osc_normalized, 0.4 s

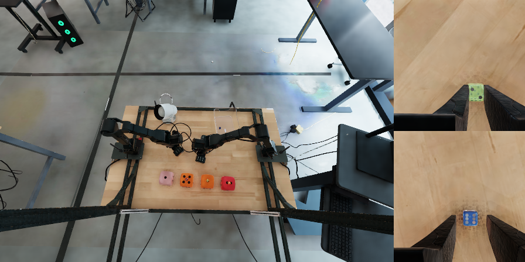R 6 3 30, 7 33 -94, 98 -21 0, 27. L 47 166 44, 22 -26 -94, -77 -63 0, 13. Camera -319 29 1056, 42 -1 -91, 2 -100 1

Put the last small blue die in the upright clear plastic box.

[-0.001, 0.004, -0.046, 0.001, 0.004, -0.014, 0.87, 0.000, 0.000, 0.000, 0.000, 0.000, 0.000, 0.85]
